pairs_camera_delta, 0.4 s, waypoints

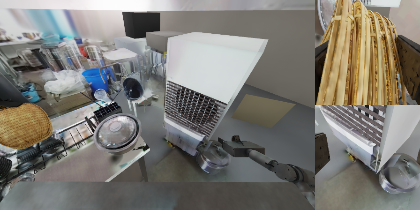R 429 217 658, -1 -4 100, 100 0 2, 78. L -616 20 476, 99 7 14, 14 -78 -61, 43. Base. Camera 655, 1 -75 -66

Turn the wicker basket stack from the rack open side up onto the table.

R: position x=+0 y=+0 z=+0 | L: rotation rx=-0.1 ry=+0.0 rz=+0.0 grip=-43 | base forward=-12 left=-5 turn_left=+2.3
